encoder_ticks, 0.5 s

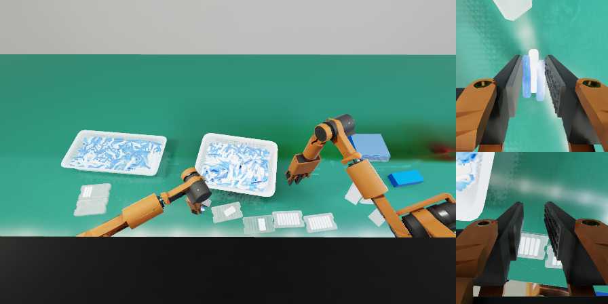R joints 133 -75 -123 -72 33 103 14, 430 -263 134, 0 0 -100, 19 -98 0, 21. L joints -98 -97 146 -74 -2 84 55, 357 122 19, 0 0 -100, -93 36 0, 22. Torso joints 67. Base. Camera 60 0 944, 53 0 -85, 0 -100 0
3561,1198,651,1230,2425,3221,2210,21,937,940,3710,1208,2024,3009,2671,22,67,0,0,2048

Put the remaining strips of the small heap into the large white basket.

3561,1198,651,1230,2425,3221,2210,22,938,962,3724,1009,2024,3156,2651,21,67,0,0,2048
